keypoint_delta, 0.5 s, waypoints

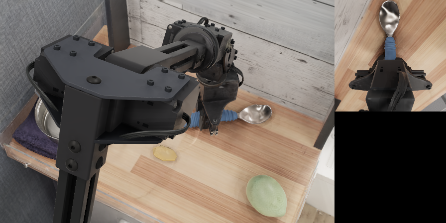R 55 588 388, 0 100 -1, 14 -1 -99, 23. Camera 606, 0 83 56, 100 0 0

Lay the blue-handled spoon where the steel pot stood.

R500501500499501515503501486
